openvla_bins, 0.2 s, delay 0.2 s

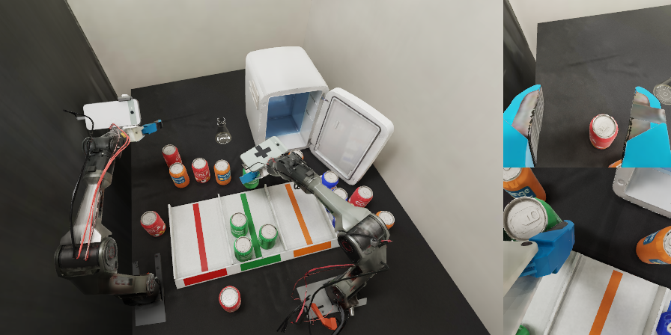R -1 30 995, -33 5 94, 83 -46 32, 72. L -381 -157 907, -9 -37 93, 100 -6 8, 74. Camera 971, 2 -56 -83

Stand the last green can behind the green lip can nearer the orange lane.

133 142 118 128 128 127 116 128 128 128 128 128 128 207
